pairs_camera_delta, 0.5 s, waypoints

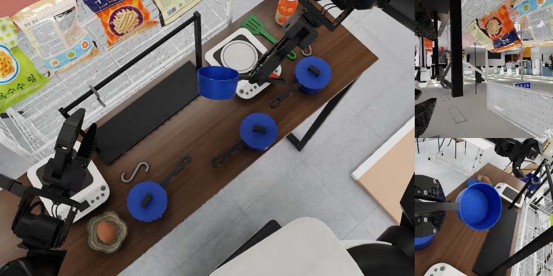R 104 -136 902, -63 64 44, 11 -48 87, 14. L -242 -55 837, 29 -92 28, 2 -29 -96, 89. Camera 1040, 0 -32 -95

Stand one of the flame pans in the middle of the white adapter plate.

R: position x=+56 y=-47 z=+83 rotation rx=+27.6 ry=+6.0 rz=+2.1 grip=-14 | L: position x=+0 y=+0 z=+0 rotation rx=-0.1 ry=+0.0 rz=+0.0 grip=+1
